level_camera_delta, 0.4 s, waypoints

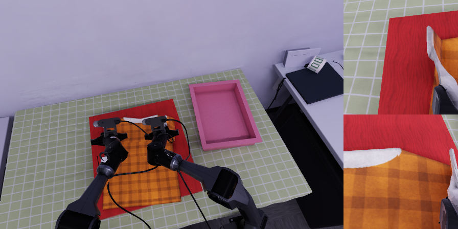R -34 868 456, 12 62 78, 97 -24 4, 12. L -282 864 423, -41 66 63, 91 24 33, 12. Camera 1015, 0 86 52, 100 0 0

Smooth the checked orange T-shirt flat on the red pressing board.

R475486482496488496510 L527490495494508503511
